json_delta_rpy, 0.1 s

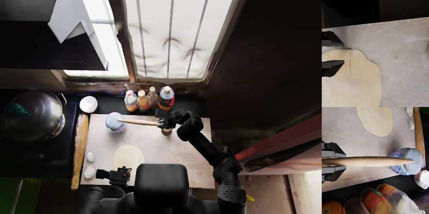R 444 5 144, 5 57 -82, 100 -9 0, 18. L 158 201 47, 11 0 -99, 99 -7 11, 28. Camera 77 7 1286, 39 0 -92, 2 -100 1

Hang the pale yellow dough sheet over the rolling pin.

{"right": {"grip": 0.00}, "left": {"position": {"x": -0.5, "y": -0.1, "z": -2.7}, "rotation": {"roll": 0.2, "pitch": -0.1, "yaw": -0.3}, "grip": 0.25}}
